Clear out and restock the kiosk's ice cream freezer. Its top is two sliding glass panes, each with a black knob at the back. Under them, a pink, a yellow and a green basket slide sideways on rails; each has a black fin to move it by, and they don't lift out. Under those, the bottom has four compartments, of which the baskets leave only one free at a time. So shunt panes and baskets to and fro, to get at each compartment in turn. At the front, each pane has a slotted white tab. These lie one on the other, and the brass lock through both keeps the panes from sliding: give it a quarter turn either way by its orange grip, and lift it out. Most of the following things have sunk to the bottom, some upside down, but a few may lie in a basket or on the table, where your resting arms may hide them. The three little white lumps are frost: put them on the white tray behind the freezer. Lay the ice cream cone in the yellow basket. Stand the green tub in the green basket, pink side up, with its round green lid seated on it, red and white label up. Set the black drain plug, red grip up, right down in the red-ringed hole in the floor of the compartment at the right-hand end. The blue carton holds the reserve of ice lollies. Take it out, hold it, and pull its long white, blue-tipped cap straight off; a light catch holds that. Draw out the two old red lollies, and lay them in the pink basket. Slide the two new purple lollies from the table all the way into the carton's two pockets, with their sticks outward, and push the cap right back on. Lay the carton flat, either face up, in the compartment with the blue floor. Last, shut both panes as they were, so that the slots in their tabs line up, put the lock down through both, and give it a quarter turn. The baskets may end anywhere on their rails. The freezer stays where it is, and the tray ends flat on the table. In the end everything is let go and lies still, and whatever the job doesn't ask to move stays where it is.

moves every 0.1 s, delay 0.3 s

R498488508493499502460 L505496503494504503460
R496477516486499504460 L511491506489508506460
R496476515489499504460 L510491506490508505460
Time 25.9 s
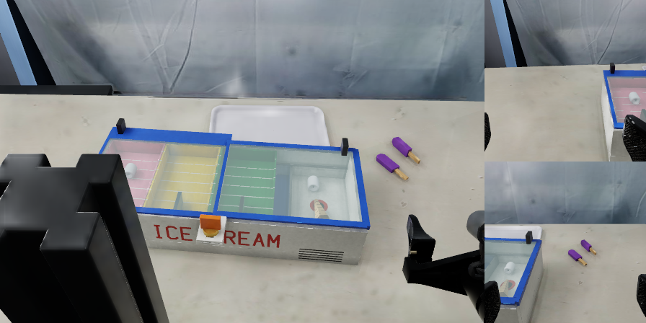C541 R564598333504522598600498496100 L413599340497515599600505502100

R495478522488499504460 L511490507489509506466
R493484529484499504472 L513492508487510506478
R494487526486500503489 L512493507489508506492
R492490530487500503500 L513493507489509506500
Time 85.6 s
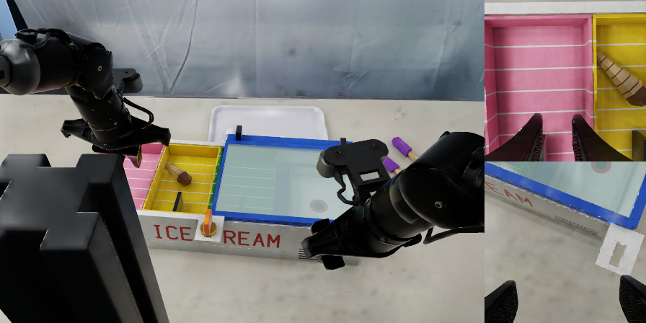C541 R534609335488591539595500530074 L453617382506596526599497488022

L494523489495498500500
L498522496498498499500
L500523498
L514520496497498499500
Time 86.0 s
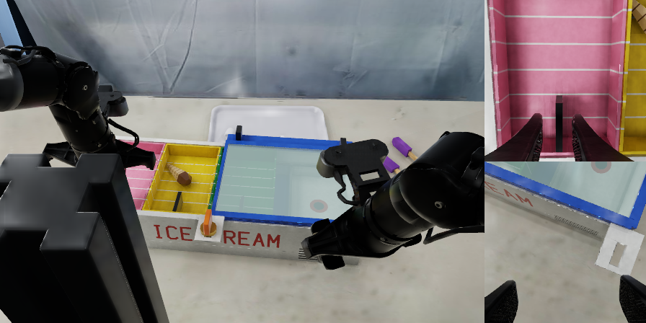C541 R534609335488591539595500530074 L448622373503598518600499491022

L529515494497498500500
L531511494497498500500
L536507495
L541507495
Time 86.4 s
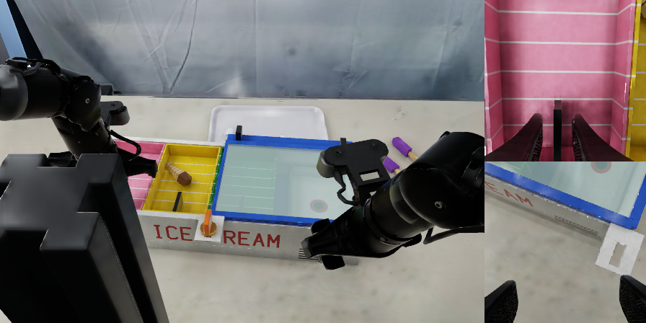C541 R534609335488591539595500530074 L450626373504598519600498492022

L539507495
L540507494
L538507495
L537507495
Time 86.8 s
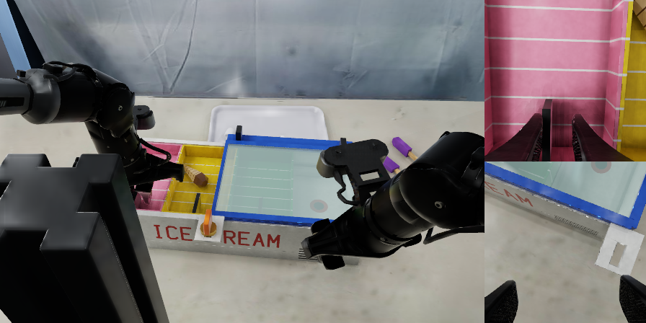C541 R534609335488591539595500530074 L460627372503598519600498493022

L527507496
L523507496
L521507496
L521507496
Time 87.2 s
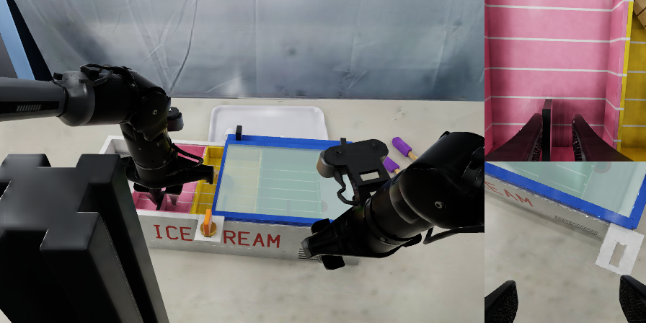C541 R534609335488591539595500530074 L470627371503598519600498493022

L520507496
L518507496
L516507497
L515507497
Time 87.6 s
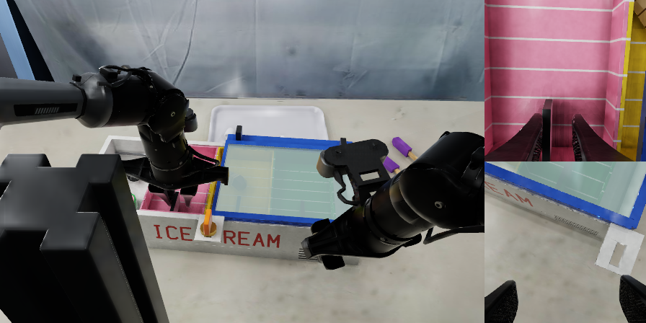C541 R534609335488591539595500530074 L475627370503598519600499493022

L515507497
L515507497
L512507497
L509507497
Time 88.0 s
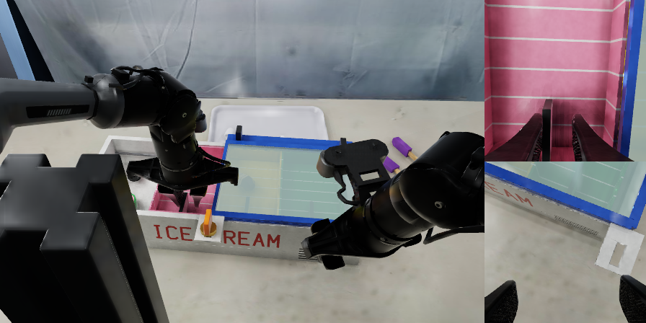C541 R534609335488591539595500530074 L479627370503598518600499494022

L507507497
L507507497
L505507497
L503505498
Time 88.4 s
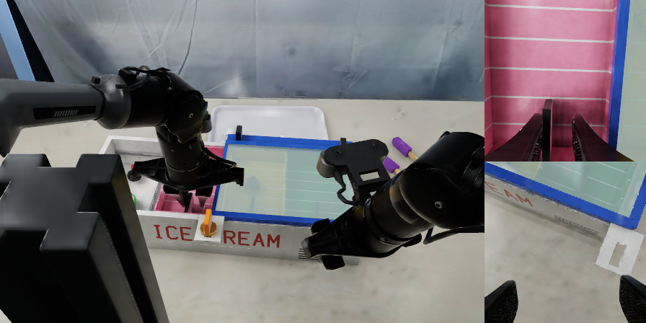C541 R534609335488591539595500530074 L481627370503598518600499494022

L502503498
hold
hold
hold
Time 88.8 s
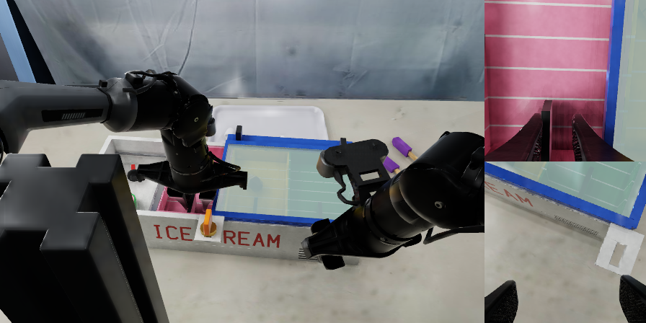C541 R534609335488591539595500530074 L482629369502598518600499493022

L496483500
L491466501500500499500
L476459505500500499540
L463456512501501499540
L451465516500500500538
L447476516500500502519
L455483511499500503507
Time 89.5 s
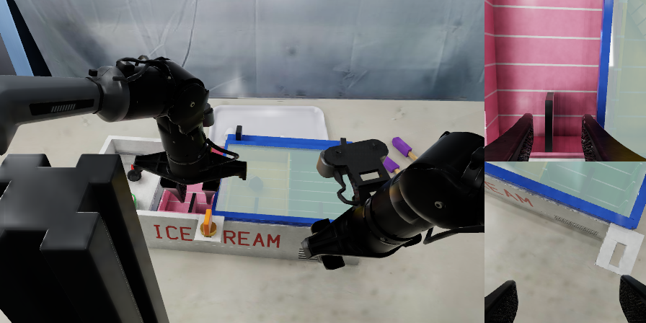C541 R534609335488591539595500530074 L481622370505598517600497493046

L456489510
L456494508499500503500
L457495508
L467496504
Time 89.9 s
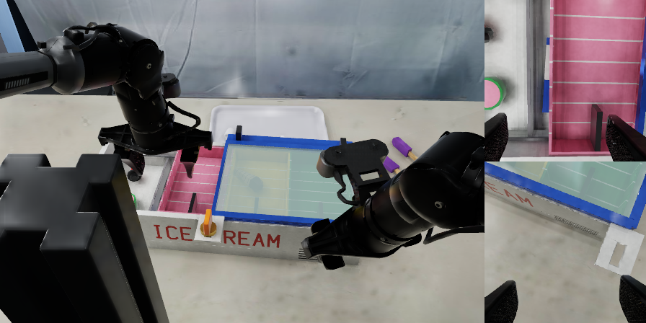C541 R534609335488591539595500530074 L470615375506598518600495493074

L472497503
L475498502
L475498503
L477498503
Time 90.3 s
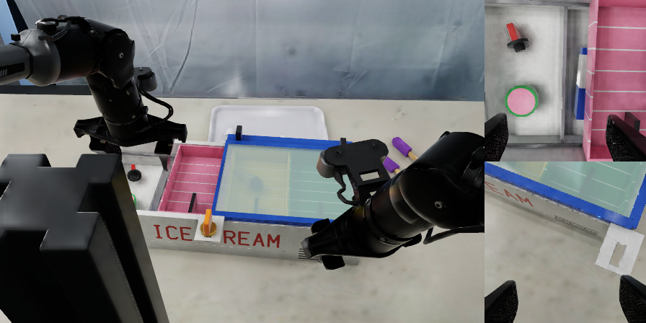C541 R534609335488591539595500530074 L459615379505598517600496493074

L479497503
L480497502
L481497502
L482497501
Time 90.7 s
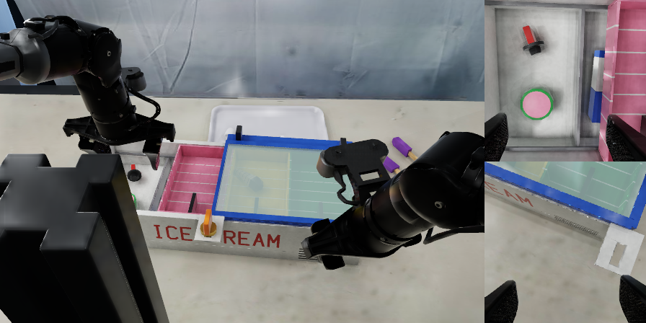C541 R534609335488591539595500530074 L455615381505599517600497493074

L482497501
L485497500
L487497499
L489497498
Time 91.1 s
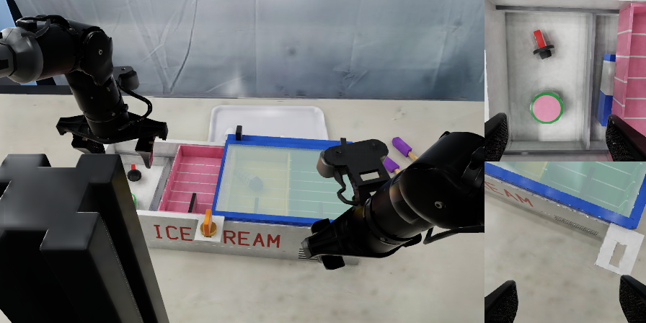C541 R534609335488591539595500530074 L452616382505598517600496492074

L489497498
L489496498
L489496498
L491497498
L494498498
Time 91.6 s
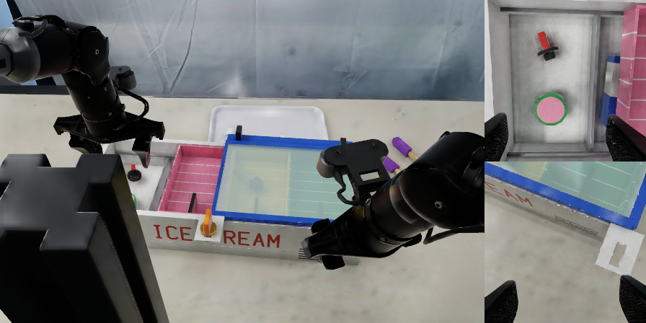C541 R534609335488591539595500530074 L451616382505598517600496492074

L497499498
L498500498
L499500498
hold
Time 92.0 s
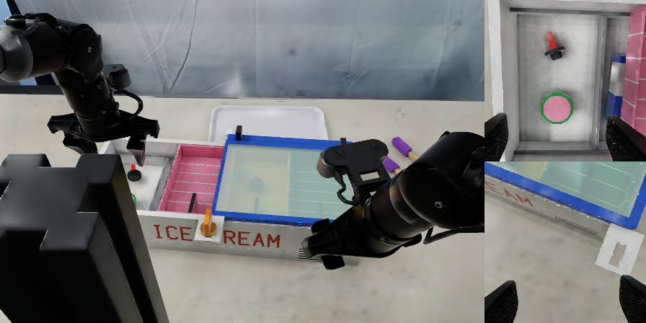C541 R534609335488591539595500530074 L449615382505598517600496493074

hold
hold
hold
hold
L499515496494500502481
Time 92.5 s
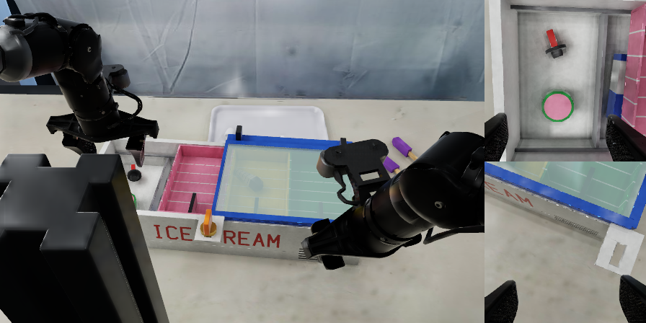C541 R534609335488591539595500530074 L449615382505598517600497493074

L499529492487500504481
L499540491486500505490
L500543493487500504500
L502538496491500502500
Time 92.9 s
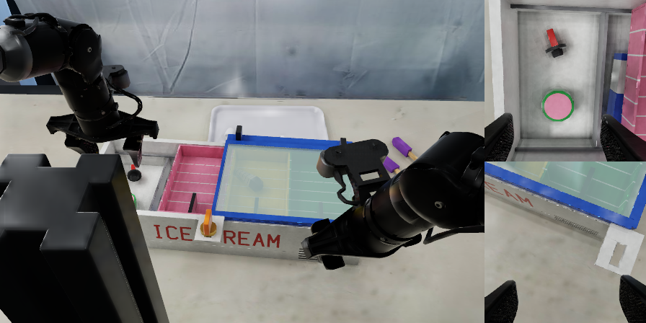C541 R534609335488591539595500530074 L449616381504599515600497493061

L502533498495500501500
L503528499
L503524502
L503520502
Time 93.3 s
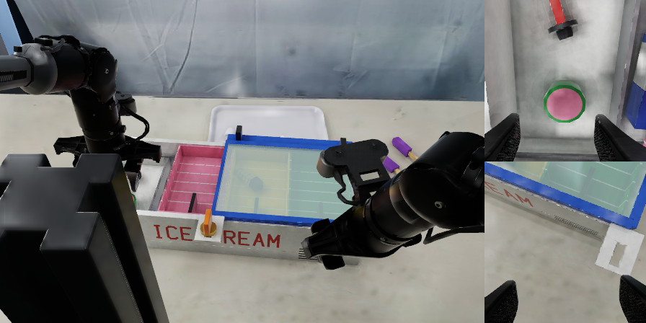C541 R534609335488591539595500530074 L447627379498600501600502494056

L504518502
L503517502
L503516502
L503516502
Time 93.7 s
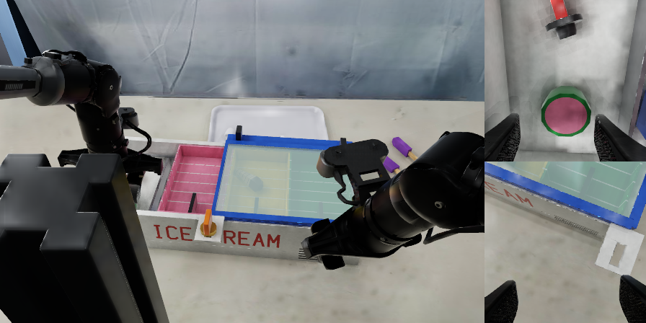C541 R534609335488591539595500530074 L447633378498600500600502493056

L503516501
L503513501
L503510501
L503508501
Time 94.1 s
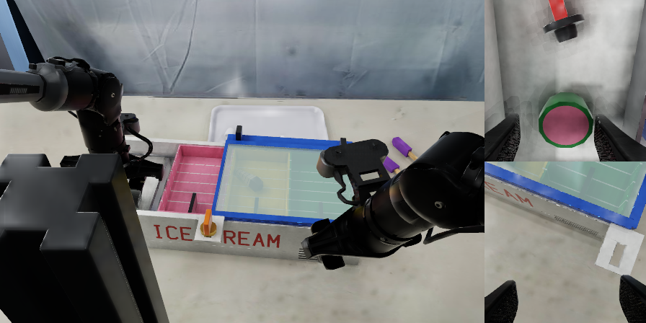C541 R534609335488591539595500530074 L447636378498600501600502493056

L503507501
L503507501
L503506501
L502504500
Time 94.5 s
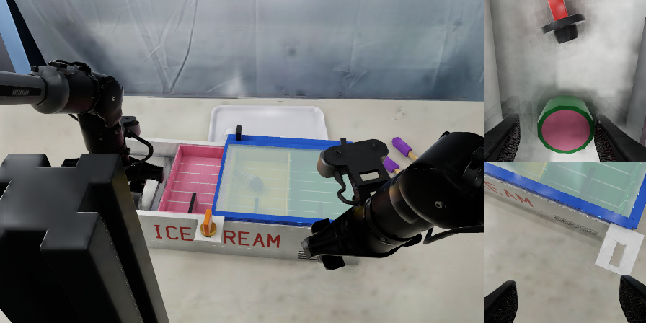C541 R534609335488591539595500530074 L447637378498600501600502493056

L501502500
hold
hold
hold
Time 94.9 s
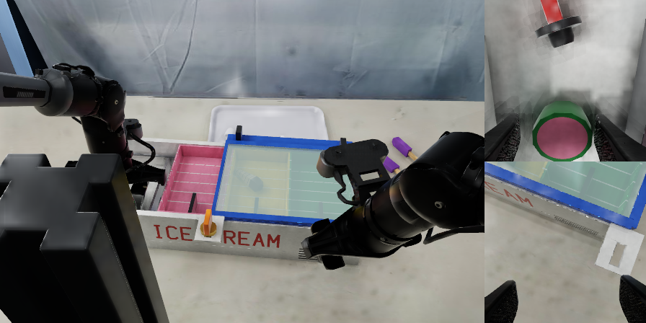C541 R534609335488591539595500530074 L448639379498600501600502493055

L500500500500500500460
L500500500500500500460
L500500500500499500460
L500500500500499500461
L500500500500500500461
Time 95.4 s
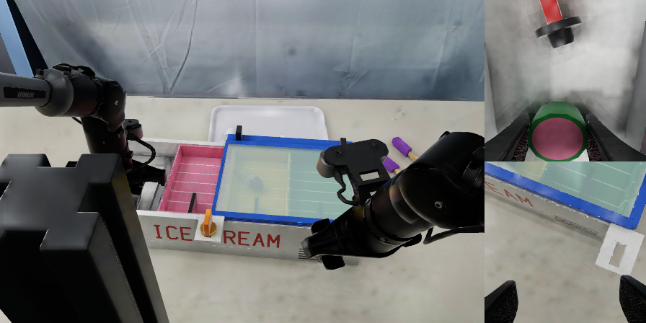C541 R534610335488591539595500530074 L448639379498600501600502493040

L500500500500500500461
L500478500502500499490
L501457500505500498490
L501439499508500497490
L502427500510500496490
L498426499511499496490
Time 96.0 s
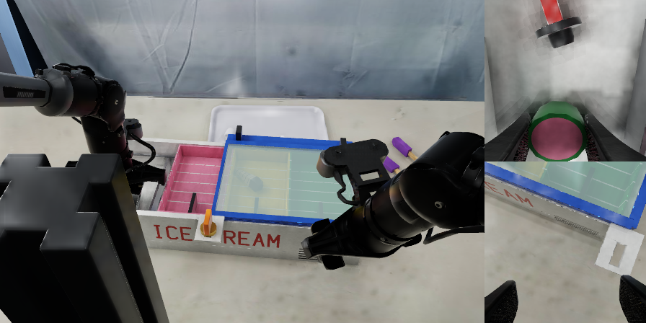C541 R534610335488591539595500530074 L448637379499600501600501493040

L495428497512499495490
L483444490509497496490
L472459485506494498490
L467471482503493499490
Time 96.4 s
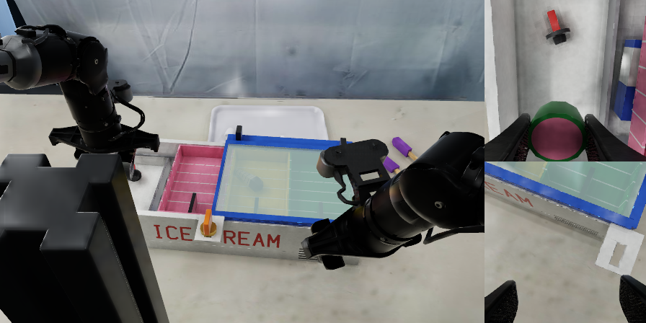C541 R534610335488591539595500530074 L448618379503599512600498493040

L473486471499491499490
L480496462496490500490
L487500463496491500490
L499506466495492500490
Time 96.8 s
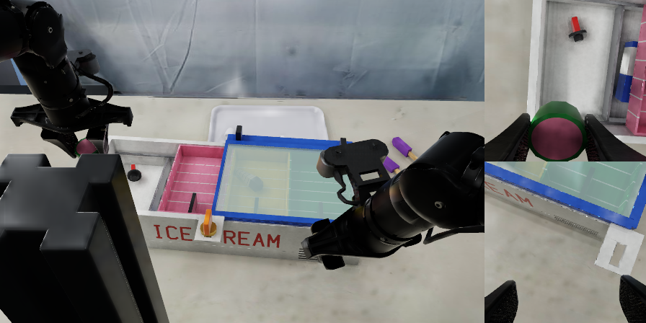C541 R534610335488591539595500530074 L441605375504598519600496500040

L511512468494493501490
L518515469493493501490
L523516470494494501490
L525516473496495501490
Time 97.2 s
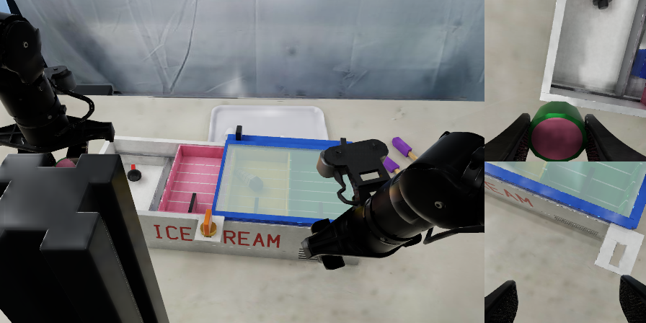C541 R534610335488591539595500530074 L438607364503599513599496510040

L526517475497495501490
L527517478499496500490
L528518480499496500490
L528520481499496500490
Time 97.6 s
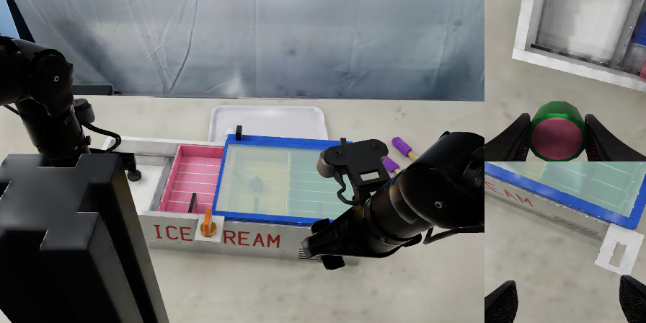C541 R534610335488591539595500530074 L445614354500600505599499517040

L529521481499496500490
L530522480498496500490
L530522481498496500490
L530524482498496500490
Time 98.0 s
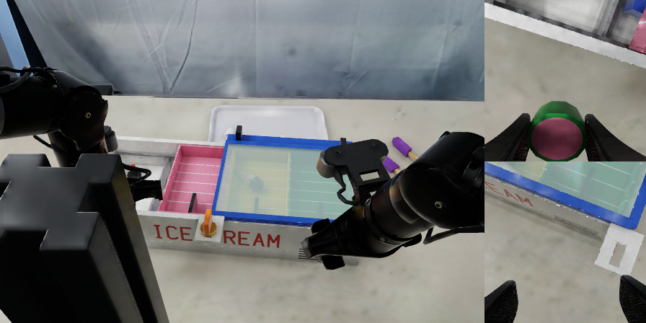C541 R534610335488591539595500530074 L454620346499600503598500521040

L529525482499496499490
L526524483499496499490
L519517488
L512517493
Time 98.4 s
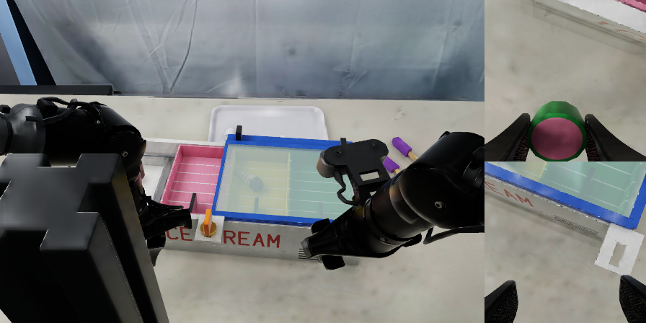C541 R534610335488591539595500530074 L464628340498600501597502524040

L507518496
L504518497
L504516497
L504513498
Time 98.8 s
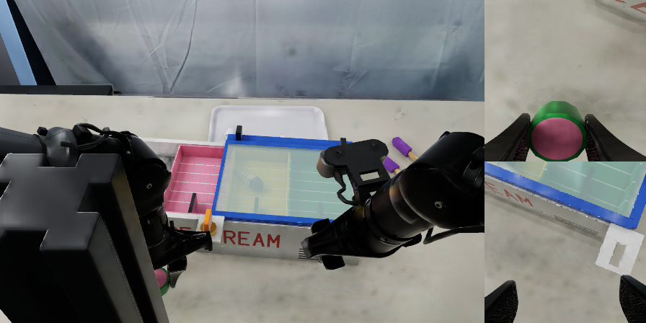C541 R534610335488591539595500530074 L469635336498600501596502527040

L503510498
L503509498
L502509498
L502509498
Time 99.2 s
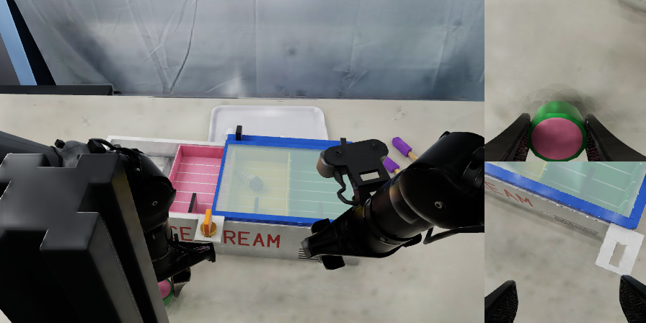C541 R534610335488591539595500530074 L470640335498600501596502527040

L502507498499499500490
L502504498
L501502499
hold
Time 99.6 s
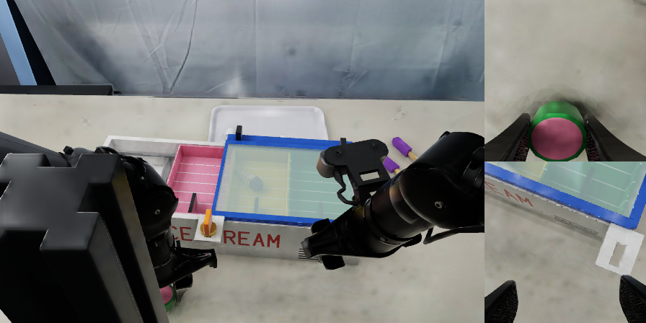C541 R534610335488591539595500530074 L471643335498600501596502527040

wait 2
L501499499500500500516
L501499500500500500516
L501500500500500500514
hold
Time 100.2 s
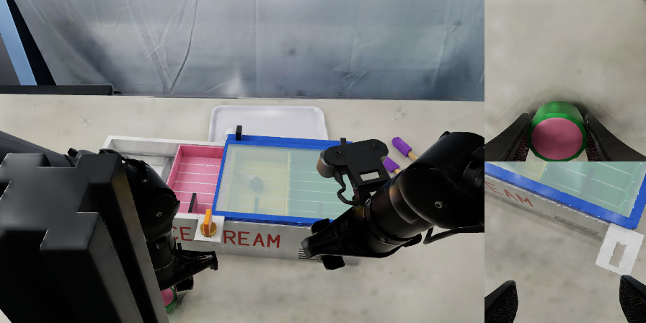C541 R534610335488591539595500530074 L471644335498600500596502528040

hold
hold
hold
L501479500
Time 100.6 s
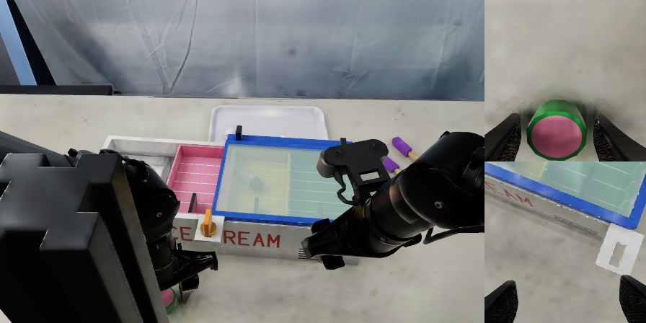C541 R534610335488591539595500530074 L471644335498600500596502528054

L501459500
L496445503500501500500
L490441506
L479454514501503500500
L471466521502505500500
L470477523503506500500
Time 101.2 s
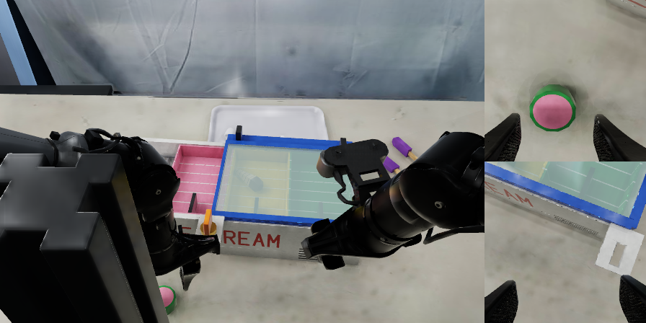C541 R534610335488591539595500530074 L472633335499600501596501528054

L469481525503507500467
L468482528504507501467
L469484528504507501481
L472484532505508501500
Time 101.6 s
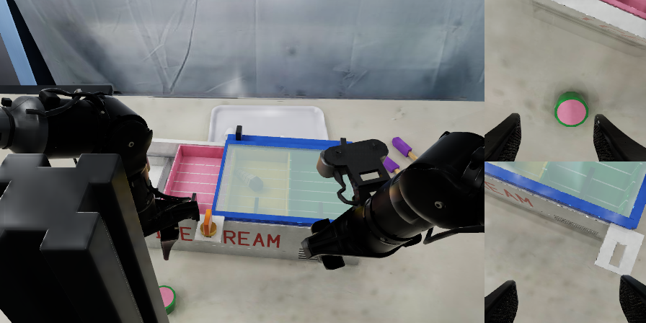C541 R534610335488591539595500530074 L465624341500600501597500525048

L475484536506510501500
L479485535506510501500
L496490533506511501500
L512495532506512501500
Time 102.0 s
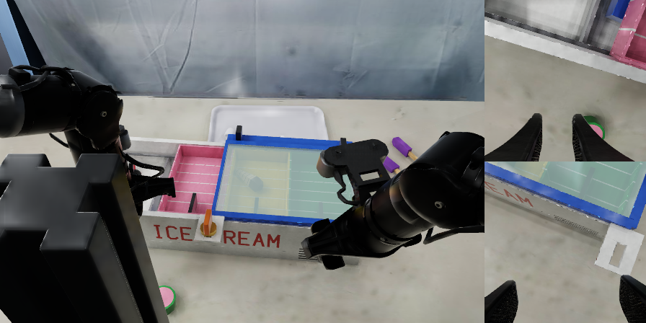C541 R534610335488591539595500530074 L457620351501600505598498519023

L518497528505510501500
L526499522505509501500
L534501518505509501500
L535501515505508501500
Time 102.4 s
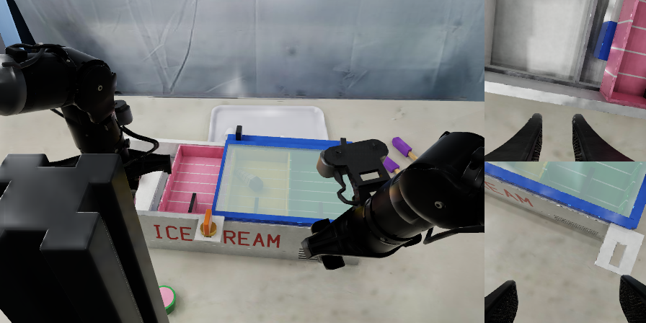C541 R534610335488591539595500530074 L456618361502600509600497509023

L537502513505507500500
L538503513505506500500
L533502511505505500500
L525506510504503500500
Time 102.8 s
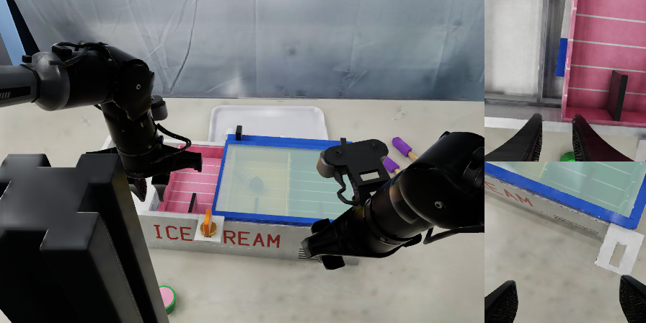C541 R534610335488591539595500530074 L466619365503599512600497500023

L518510508504502500500
L510513507503502500500
L504514507503501500500
L501515506
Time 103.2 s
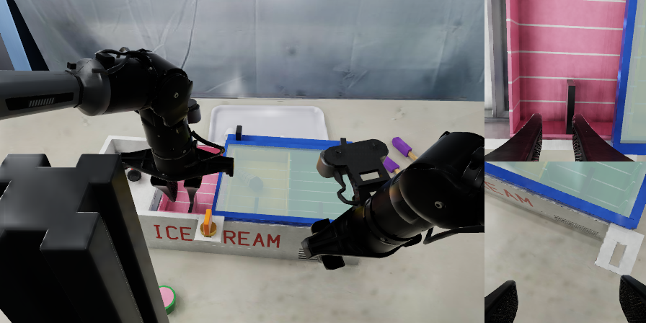C541 R534610335488591539595500530074 L478622367504599514600497494023

L499517504
L483512504
L468506505
L467501505
